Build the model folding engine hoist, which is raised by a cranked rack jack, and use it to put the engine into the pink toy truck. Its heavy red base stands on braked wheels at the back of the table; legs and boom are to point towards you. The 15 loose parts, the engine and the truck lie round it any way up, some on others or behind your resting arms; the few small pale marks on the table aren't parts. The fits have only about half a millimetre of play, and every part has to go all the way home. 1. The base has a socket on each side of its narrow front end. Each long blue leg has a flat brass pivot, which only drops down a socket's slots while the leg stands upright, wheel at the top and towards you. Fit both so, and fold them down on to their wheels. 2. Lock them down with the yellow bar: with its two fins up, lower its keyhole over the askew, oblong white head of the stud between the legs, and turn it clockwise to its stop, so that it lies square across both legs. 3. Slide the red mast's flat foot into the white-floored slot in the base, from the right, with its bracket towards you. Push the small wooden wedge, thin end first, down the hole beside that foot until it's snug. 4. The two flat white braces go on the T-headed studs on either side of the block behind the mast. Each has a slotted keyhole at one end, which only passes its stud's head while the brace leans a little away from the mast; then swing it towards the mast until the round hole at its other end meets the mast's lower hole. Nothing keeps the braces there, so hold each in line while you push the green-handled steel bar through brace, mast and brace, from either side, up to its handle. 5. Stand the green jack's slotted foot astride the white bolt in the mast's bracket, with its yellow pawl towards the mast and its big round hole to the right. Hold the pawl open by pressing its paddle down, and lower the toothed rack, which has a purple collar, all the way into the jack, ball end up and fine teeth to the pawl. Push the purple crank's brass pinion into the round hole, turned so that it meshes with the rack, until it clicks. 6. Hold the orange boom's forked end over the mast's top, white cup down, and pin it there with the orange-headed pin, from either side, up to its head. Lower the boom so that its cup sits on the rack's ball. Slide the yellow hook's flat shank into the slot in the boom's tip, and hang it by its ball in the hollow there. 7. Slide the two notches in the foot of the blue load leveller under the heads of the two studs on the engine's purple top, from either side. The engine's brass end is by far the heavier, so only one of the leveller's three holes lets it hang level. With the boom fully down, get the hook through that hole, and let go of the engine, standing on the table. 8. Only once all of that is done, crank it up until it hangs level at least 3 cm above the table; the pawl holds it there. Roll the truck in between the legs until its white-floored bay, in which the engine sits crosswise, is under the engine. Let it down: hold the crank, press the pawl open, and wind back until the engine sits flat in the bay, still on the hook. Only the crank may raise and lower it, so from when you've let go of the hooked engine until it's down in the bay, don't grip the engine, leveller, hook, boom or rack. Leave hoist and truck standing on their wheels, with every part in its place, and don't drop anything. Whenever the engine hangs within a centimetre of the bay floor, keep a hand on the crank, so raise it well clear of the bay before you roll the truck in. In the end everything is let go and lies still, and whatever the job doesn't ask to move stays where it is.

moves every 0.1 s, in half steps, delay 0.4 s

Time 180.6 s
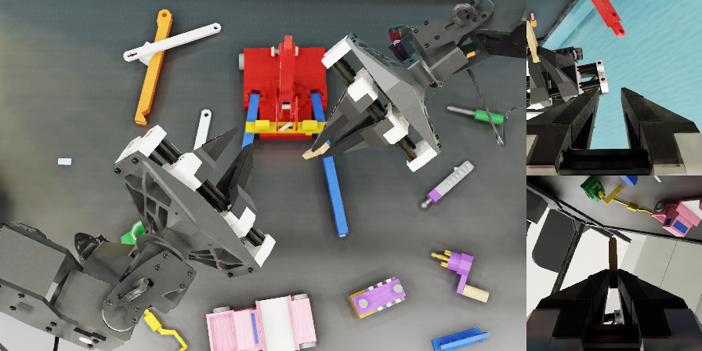C575 R511659300426552458563535431006 L490639296537542583434450556018

R505544552487538477495 L506506524467472479500
R502546554487540477495 L507508522467472479500
R498544556487540480495 L507508522467470479500
R493540559489540483495 L506510520467470479500
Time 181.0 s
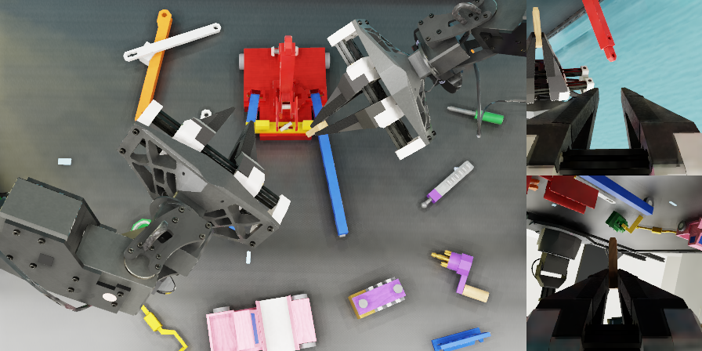C575 R511664308424558471549522415006 L490641302528555579420468551018

R488534558490538485495 L508512519468470480500
R482532557491538487495 L509512518468470480500
R482526550495532489495 L508512516468468480500
R482522543497526492495 L510514515468468480500
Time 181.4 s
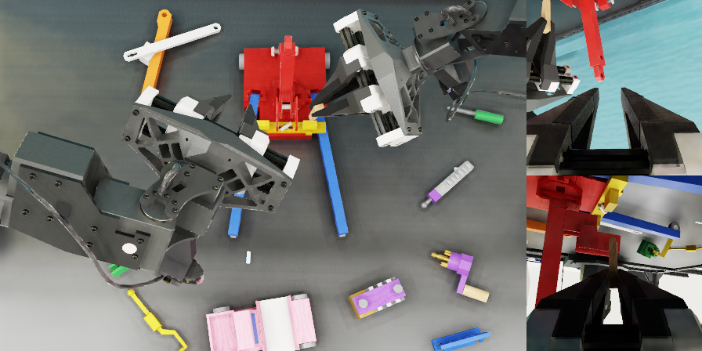C575 R511671317426565483528508404006 L489644307521567572409486539018

R488514522499514496495 L510516515469468482500
R492506510 L512518514469466482500
R494500502 L510518512470466484500
R493498500 L512518511470466484500
